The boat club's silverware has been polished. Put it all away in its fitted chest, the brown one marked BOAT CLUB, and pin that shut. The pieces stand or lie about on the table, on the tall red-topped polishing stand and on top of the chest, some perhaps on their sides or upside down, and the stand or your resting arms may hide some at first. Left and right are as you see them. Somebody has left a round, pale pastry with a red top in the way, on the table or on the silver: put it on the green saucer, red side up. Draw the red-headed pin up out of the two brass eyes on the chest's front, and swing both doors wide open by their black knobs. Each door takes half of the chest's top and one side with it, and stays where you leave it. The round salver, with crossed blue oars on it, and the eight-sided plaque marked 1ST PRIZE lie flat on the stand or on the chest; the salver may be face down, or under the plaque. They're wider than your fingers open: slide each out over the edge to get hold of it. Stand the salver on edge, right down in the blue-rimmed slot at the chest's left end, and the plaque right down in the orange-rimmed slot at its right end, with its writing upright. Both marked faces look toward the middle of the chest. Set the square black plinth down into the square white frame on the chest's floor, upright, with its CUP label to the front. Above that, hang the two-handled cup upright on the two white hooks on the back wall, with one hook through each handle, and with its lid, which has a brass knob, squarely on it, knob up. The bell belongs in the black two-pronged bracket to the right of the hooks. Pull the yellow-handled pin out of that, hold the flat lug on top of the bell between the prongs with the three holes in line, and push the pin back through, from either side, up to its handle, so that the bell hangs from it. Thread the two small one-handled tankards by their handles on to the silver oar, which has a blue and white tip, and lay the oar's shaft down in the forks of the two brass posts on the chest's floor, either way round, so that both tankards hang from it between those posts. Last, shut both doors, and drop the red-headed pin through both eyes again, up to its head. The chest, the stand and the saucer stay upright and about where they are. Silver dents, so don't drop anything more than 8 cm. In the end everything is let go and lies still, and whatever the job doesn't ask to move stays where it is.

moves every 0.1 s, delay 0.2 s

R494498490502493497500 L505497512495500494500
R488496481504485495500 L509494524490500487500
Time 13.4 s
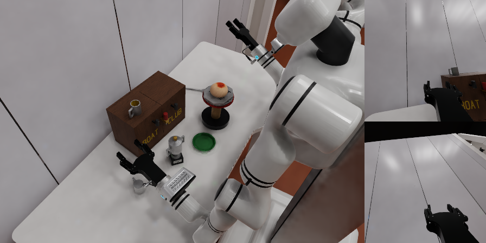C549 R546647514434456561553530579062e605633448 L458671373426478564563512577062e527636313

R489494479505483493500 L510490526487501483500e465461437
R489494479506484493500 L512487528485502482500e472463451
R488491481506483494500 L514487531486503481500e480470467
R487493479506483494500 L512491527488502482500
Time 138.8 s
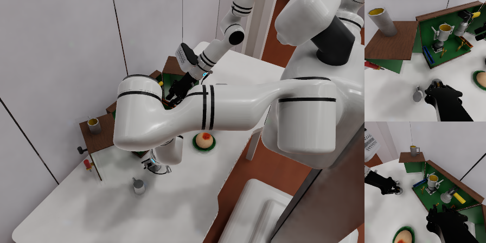C549 R487683431441580493477492597025e545563438 L475700377479590539588500548014e484577325

R505507498501507498500
R505507502501511498500
R506508499502510498500
R503505500501505499500
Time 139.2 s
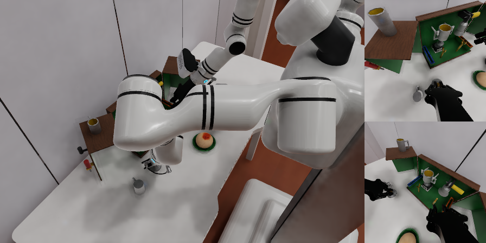C549 R489686432443582504493491599025e543565426 L475700377479590539588500548014e484577325

R503504499501504499500
R503504501501507498500
R504506500501507498500
R503505501501507498500
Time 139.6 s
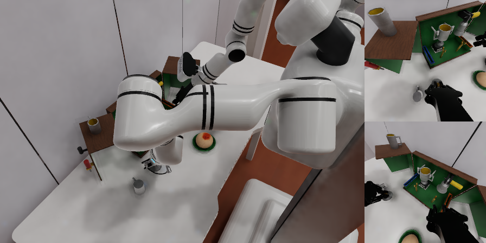C549 R491688432446584510502489599025e543566418 L475700377479590539588500548014e484577325

R504505501501506498500
R501502499
hold
hold
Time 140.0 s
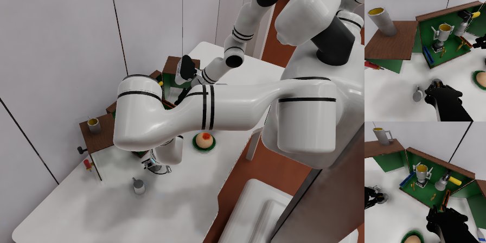C549 R492690432449584516510488599025e544568412 L475700377479590539588500548014e484576326

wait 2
L494484516500496500490
L489468532500491500490
L484457544501491502490
L486458542500491501490
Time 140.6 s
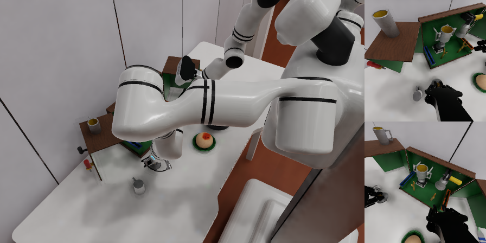C549 R492690432449584516510488599025e544568411 L473694383477590537584499554014e485570333

L487459543500490501490
L487459545501490501490
L489462547501491500490
L488464549501490500490
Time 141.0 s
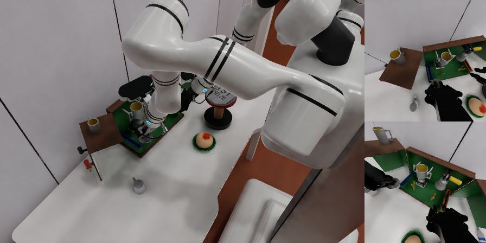C549 R492690432449584516510488599025e544568411 L466678397470590531574501568014e497554354

L495480543501493501490
L503497532500498500490
L503506516499499499490
L499503513499499501490
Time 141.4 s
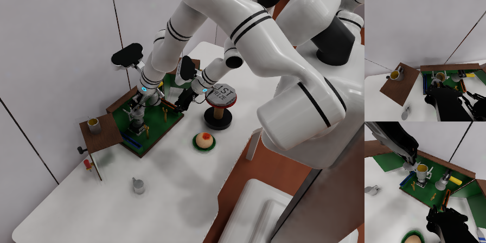C549 R492690432449584516510488599025e544568411 L461669412466590528563499577014e515550373

L499503510499498500490
L500503510
L500503508500499500490
L499502507
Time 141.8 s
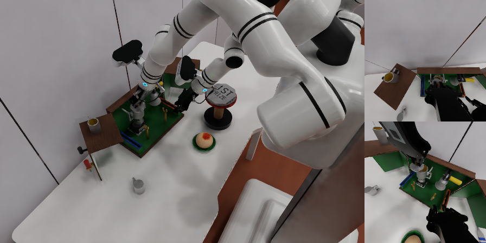C549 R492690432449584516510488599025e544568411 L460669417465590527561500579014e521555379

L498501507500499500490
L498501507
L500502505
L501502502
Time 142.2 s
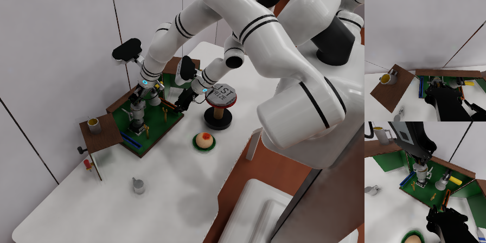C549 R492690432449584516510488599025e544568411 L459669420465590527559499581014e523557381

hold
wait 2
L498501500
L497502501
L496503501
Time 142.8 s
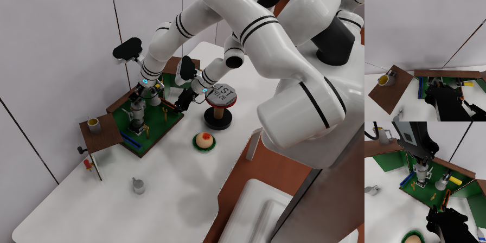C549 R492690432449584516510488599025e544568411 L458670420465590527560500580014e523559382

L497504501500500501490
L498504501
L500503501
L500503500
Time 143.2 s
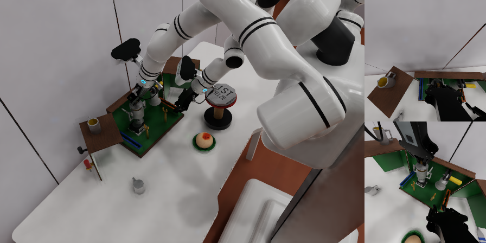C549 R492690432449584516510488599025e544568411 L457671421464589526560500580014e522560382

L499503500
L500504500
L500504501
L500502501
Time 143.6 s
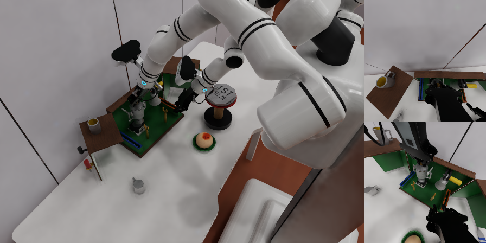C549 R492690432449584516510488599025e544568411 L457672420464589526559500580014e522561382

hold
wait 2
R508488500 L500500500500500500514
R517475499499500499500 L500500500500500500510
R515469498 L500500500500500500507
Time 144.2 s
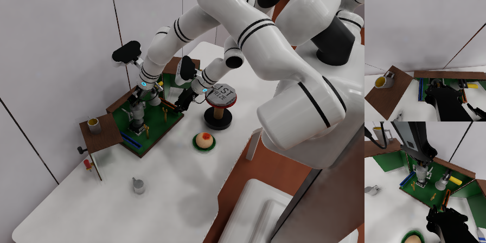C549 R494689432449585516510488599025e545565411 L457673421464589526560500580015e522561382

R518463501499501499500 L506487496
R526460504498502497500 L511473492
R524468512497502496509 L507482484501503501525
R521478517496502496509 L503500475502506502525
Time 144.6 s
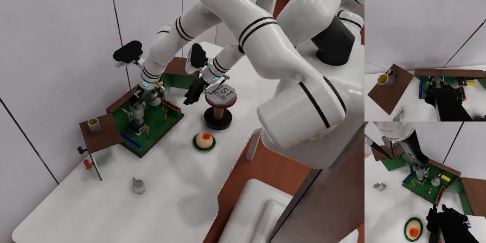C549 R505675433453587515511489599025e548552415 L460669418465590526559501580023e520557379

R521484520497503495506 L500509466503503501515
R521489523497503495500 L494506466503502502500
R520493526496502495500 L492507463503502502500e447504443
R522496527496503494500 L495509464502503502500
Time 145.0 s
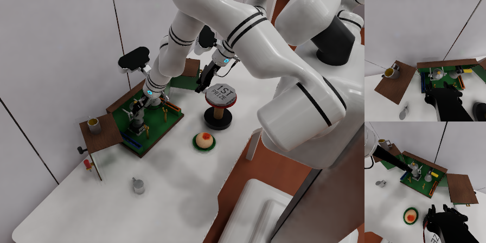C549 R513668441460591513512492599034e552540426 L464671408466588532568500573047e506550364

R520497528496504494500 L497510464501504502500
R520499529496503494500 L500511465502505502500
R519500529497503494500 L500511465502505501500
R516507528497503494500 L500512464501505501500
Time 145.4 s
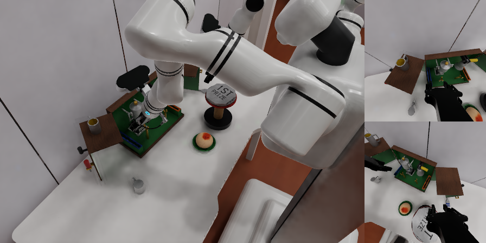C549 R522667453469595509515495599034e557537441 L465675395466587537573499568047e491554344

R513514528497503495500 L501512465502505502500
R514517527497503495500 L503512465502505501500
R509523522497502496500 L502514464501505501500
R503529519498502497500 L502515465502506502500
